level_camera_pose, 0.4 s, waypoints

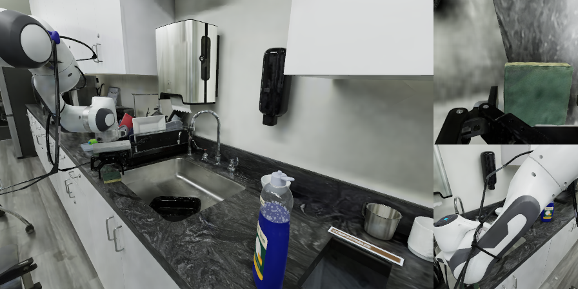R -452 421 879, 1 100 0, -86 0 -51, 87. Camera 437, 1 28 96, 100 -3 0
R387605470501600500414500449087

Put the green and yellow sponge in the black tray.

R387606471500600500414500449088
